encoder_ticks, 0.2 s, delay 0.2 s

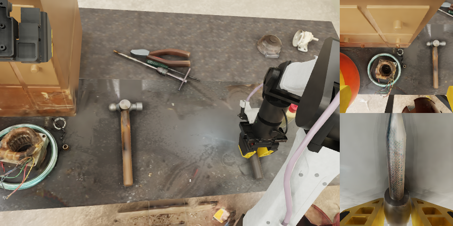R joints -24 123 66 -49 8 -24, 250 -345 16, -30 -2 -95, 2 -100 1, 23. L joints -15 78 97 -83 -7 -14, 278 159 380, 47 1 -88, 2 -100 0, 94. Camera 1 -4 702, 47 -16 -87, -8 -99 14
1776,3442,2800,1489,2141,1778,23,1882,2930,3156,1103,1968,1893,94

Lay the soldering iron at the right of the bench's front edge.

1776,3442,2800,1489,2141,1778,43,1882,2930,3156,1103,1968,1893,94
